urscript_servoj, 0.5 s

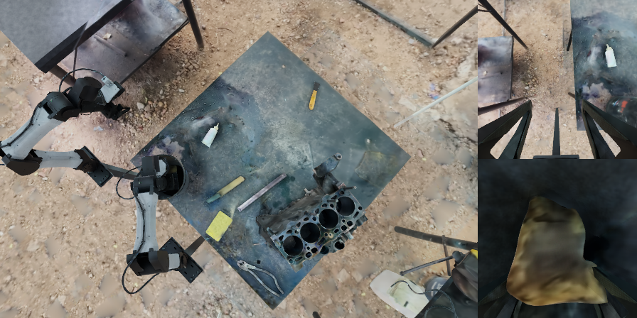R joints 52 101 88 -72 0 0, 215 -38 150, 6 8 -99, 79 -62 0, 81. L joints -3 76 83 -64 -1 -2, 324 299 263, 53 0 -85, -1 -100 0, 74. Camera 377 -316 1249, 11 11 -99, 70 -72 0
servoj([0.9007, 1.7589, 1.5438, -1.2531, 0.0013, -0.0061]) # right
rq_move(45) # right
servoj([-0.0450, 1.3342, 1.4420, -1.1199, -0.0202, -0.0329]) # left
rq_move(64) # left

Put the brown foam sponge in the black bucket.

servoj([0.8995, 1.8212, 1.5143, -1.2346, -0.0038, -0.0089]) # right
rq_move(148) # right
